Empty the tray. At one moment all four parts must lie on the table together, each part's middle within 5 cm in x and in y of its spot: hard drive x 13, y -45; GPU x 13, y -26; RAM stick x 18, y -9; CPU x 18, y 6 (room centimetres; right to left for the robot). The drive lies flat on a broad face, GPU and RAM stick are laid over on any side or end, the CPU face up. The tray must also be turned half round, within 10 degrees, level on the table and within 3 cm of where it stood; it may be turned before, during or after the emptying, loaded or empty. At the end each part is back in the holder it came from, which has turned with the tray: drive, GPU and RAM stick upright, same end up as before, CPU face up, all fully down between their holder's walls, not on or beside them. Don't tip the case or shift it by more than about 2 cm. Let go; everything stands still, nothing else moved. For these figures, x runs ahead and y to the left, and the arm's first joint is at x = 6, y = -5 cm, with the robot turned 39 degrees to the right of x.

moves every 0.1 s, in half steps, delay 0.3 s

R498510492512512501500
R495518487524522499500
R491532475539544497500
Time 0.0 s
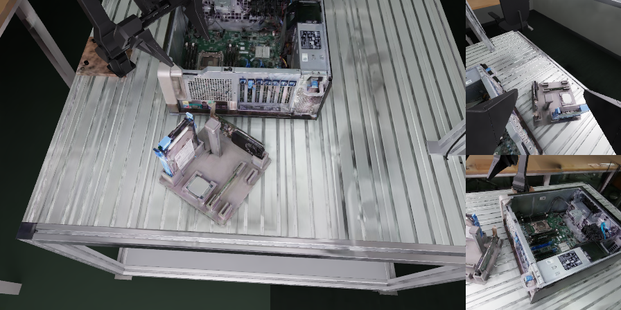C563 R477610357558561446432499427087

R488542468549558499500
R484552461553574501483
R485554458551580502483
R483554459545586503481
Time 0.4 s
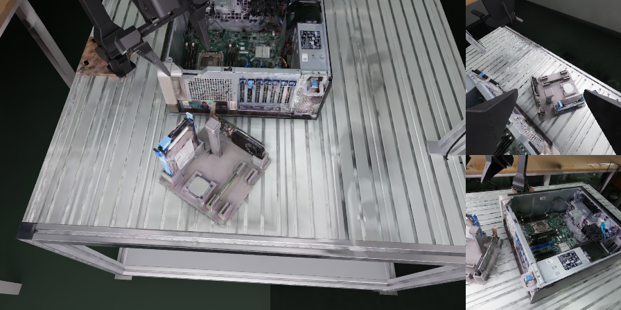C563 R476615353546571447418511444087

R482556457539588504493
R479560459530590509488
R477562460525590514507
R470562477518564517500
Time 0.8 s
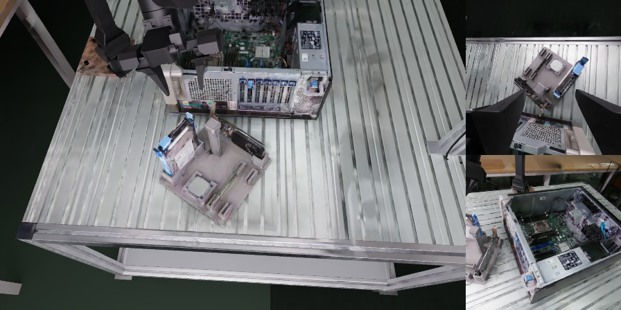C563 R473626346516589457402519502054

R467560493516538517500
R475550495508516511500
R489540492503506505500
R497520495
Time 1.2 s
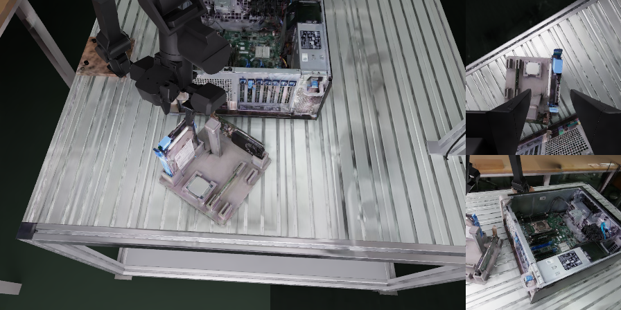C563 R468639340487595471416505553051

R500504500
hold
hold
hold
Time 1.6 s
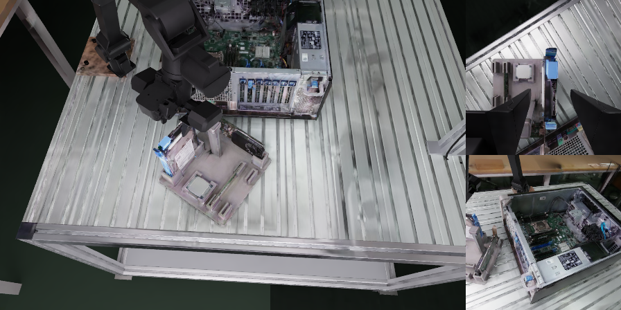C563 R465646339482595474418500558052

R498508496
R496514493
R496516493
R497514495
R497514495498498501500
R497512495
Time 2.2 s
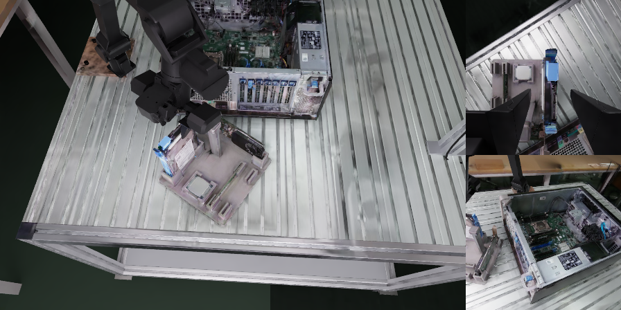C563 R465647338482595474418500558052

R498512496
R496510497
R496510497
R495508496498502501500
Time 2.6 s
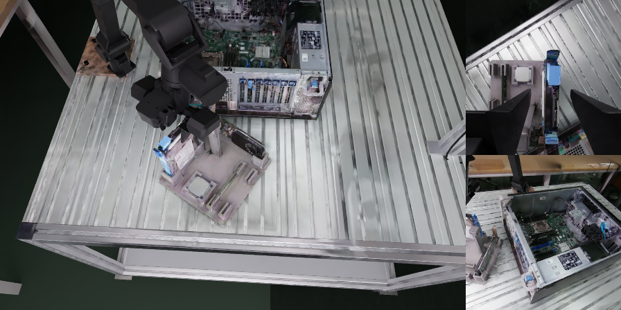C563 R464650337482595473418500557052

R499508498
R499506498
R499508498
R498508496
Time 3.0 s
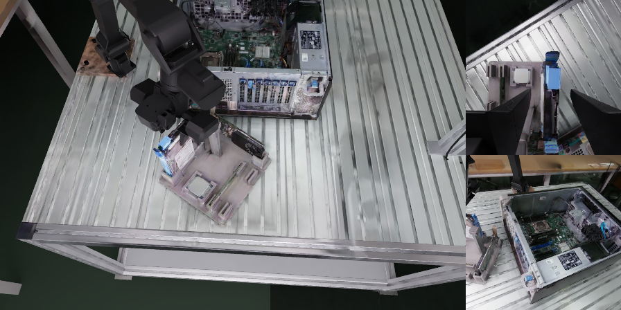C563 R463652336481594473418500557052

R498508496
R496508497499500503500
R499508498
R498510496
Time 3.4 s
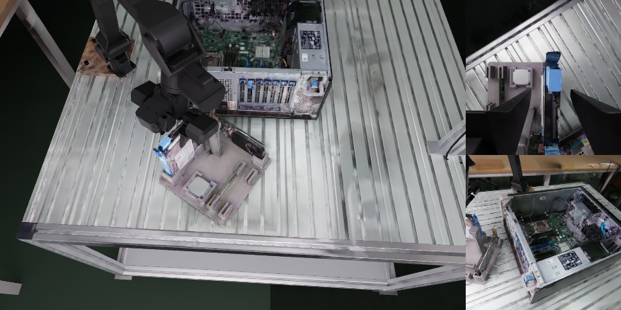C563 R463653336481594472418501557052

R498510496
R497506499
hold
R500500500500500500460
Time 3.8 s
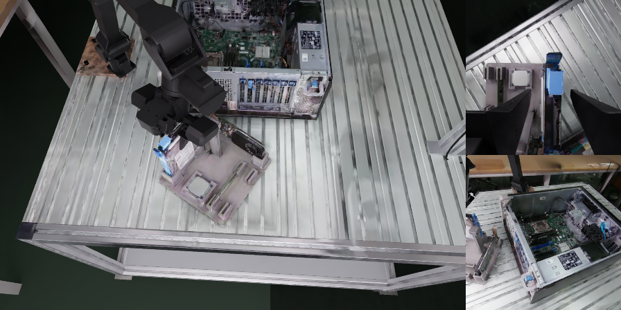C563 R463655335480594472418500557052

R502498499500500500460
R503500501500500500469
R500500500500500500487
R500500500500500500487
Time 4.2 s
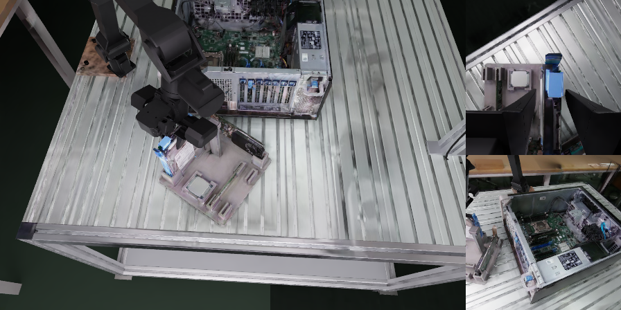C563 R462655335480594472418500557029

R500500500500500500487
hold
hold
hold
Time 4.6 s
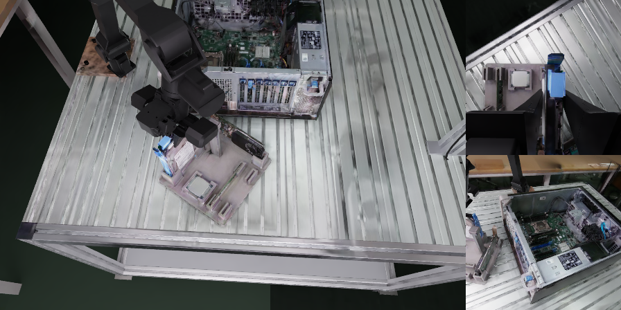C563 R463655335480594472418500557020

hold
R498480501
R500458500
R501444497
R499442498
R496446497498490501490
R495446496498480501490
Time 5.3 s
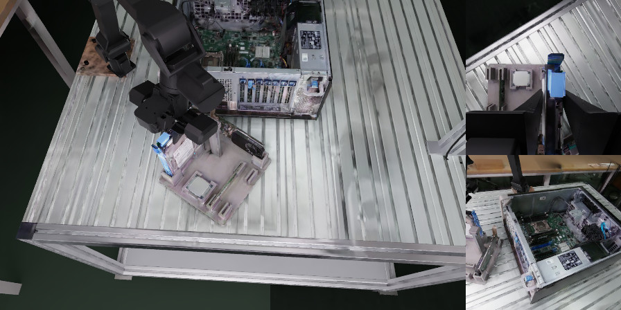C563 R463650335480594472418499557020

R486464494502456508490
R473478492503438514490
R464494492502426517490
R461500491499426514490
